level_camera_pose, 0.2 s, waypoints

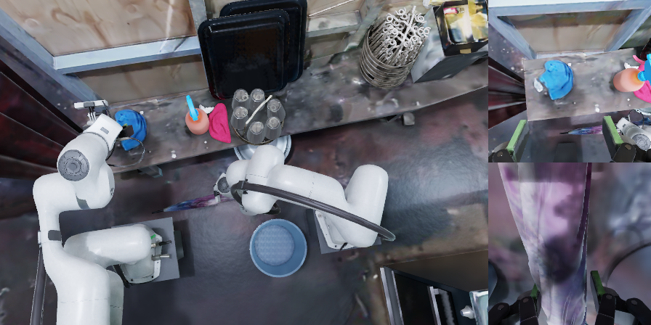R -3 1877 164, 22 97 1, -20 4 98, 53. L -407 1124 289, -9 88 47, 99 1 16, 85. Camera 1999, 0 99 16, 100 0 0
R499969291522597501480504598053 L398781322491588547599501516085

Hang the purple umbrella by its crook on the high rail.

R490943287520598492485511598014
